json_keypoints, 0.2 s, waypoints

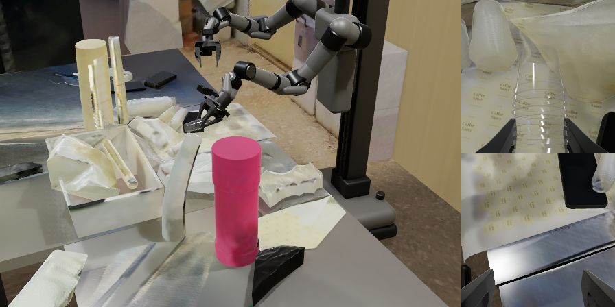R 562 -77 145, 17 79 -59, 98 -22 -1, 60. L 694 269 65, 77 20 -61, 26 -97 2, 31. Base. Camera 1162 2014 972, -27 -82 -50, -95 31 0
{"right": {"points": [541.4, -172.2, 215.6, 523.1, -68.3, 145.8, 601.1, -86.1, 144.8]}, "left": {"points": [602.2, 245.6, 138.5, 701.2, 244.6, 65.9, 687.7, 294.3, 65.1]}, "base": [0.0, 0.0, 0.000]}

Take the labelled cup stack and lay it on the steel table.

{"right": {"points": [546.4, -164.2, 213.1, 523.9, -60.8, 143.6, 603.4, -75.8, 142.6]}, "left": {"points": [590.6, 255.2, 146.6, 685.9, 257.5, 73.1, 683.2, 277.3, 72.9]}}
